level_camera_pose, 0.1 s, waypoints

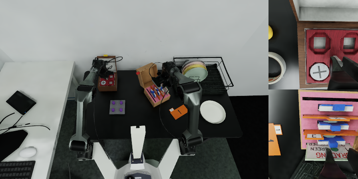R 198 942 596, -1 100 2, -50 -2 87, 29. L -230 981 695, 6 98 17, 100 -7 0, 13. Camera 1078, -1 86 51, 100 1 0
R549736399499600502450498587029 L443745424506598517600493500013

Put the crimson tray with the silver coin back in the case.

R549735399499600502450497587030 L443745424502598517600498501000
